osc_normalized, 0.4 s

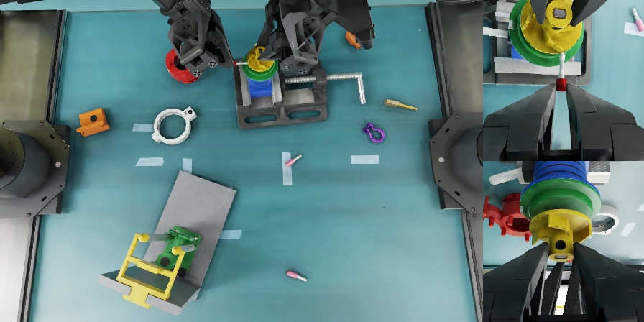R 174 -30 162, -4 51 -86, -100 -7 0, 18. L 164 32 150, -17 -55 -82, -96 -10 27, 7. Camera -142 2 673, 23 2 -97, -1 -100 -2

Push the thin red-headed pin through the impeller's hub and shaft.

[0.001, -0.002, 0.000, 0.000, 0.000, 0.000, 0.86, -0.002, 0.001, 0.003, 0.006, 0.006, 0.001, 1.00]
